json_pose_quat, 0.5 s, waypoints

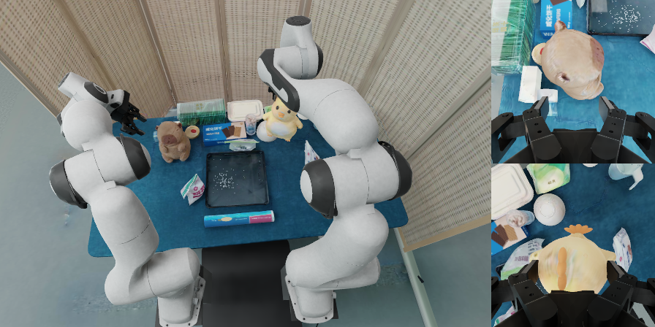R 603 -190 347, -3 -1 -100, -40 -91 2, 81. L 621 418 209, 2 -50 -87, -100 -4 0, 62. Camera -85 -18 1150, 47 0 -88, -4 -100 -2
{"right": {"position": [0.603, -0.190, 0.347], "rotation": [0.009, 0.978, -0.207, -0.012], "gripper": 0.081}, "left": {"position": [0.621, 0.418, 0.209], "rotation": [0.179, 0.698, -0.668, 0.184], "gripper": 0.062}}

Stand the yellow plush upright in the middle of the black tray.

{"right": {"position": [0.500, -0.030, 0.349], "rotation": [-0.001, 0.977, -0.215, -0.003], "gripper": 0.041}}
